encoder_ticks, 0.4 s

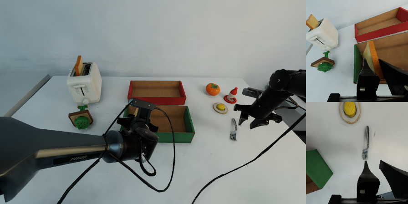R joints -10 96 -70 0 62 13, 333 -357 103, 9 -3 -100, -42 -91 -1, 35. L joints -55 102 -56 77 53 -100, 350 85 108, 81 18 -56, -3 -94 -33, 33. Camera 15 32 512, 73 -2 -68, -1 -100 2
1929,3145,1247,2048,2752,2193,35,1422,3213,1415,2925,2655,909,33

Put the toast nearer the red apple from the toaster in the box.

1929,3145,1247,2048,2752,2193,35,1403,3200,1391,2898,2691,950,34
